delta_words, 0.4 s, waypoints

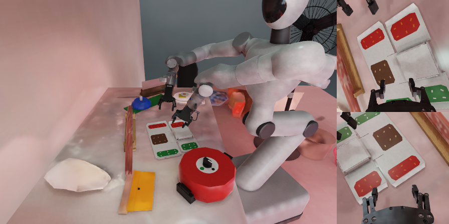R -17 558 1002, -16 75 -64, -97 1 26, 70. L 49 547 829, -41 87 27, 88 45 -12, 49. Camera 646, 0 51 86, 100 1 0

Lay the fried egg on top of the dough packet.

R right 62 up 23 away 144 tipaway 14 cw 4 tipright 4 open 1 L right 17 up 1 near 37 tipnear 8 cw 25 tipleft 5 close 1
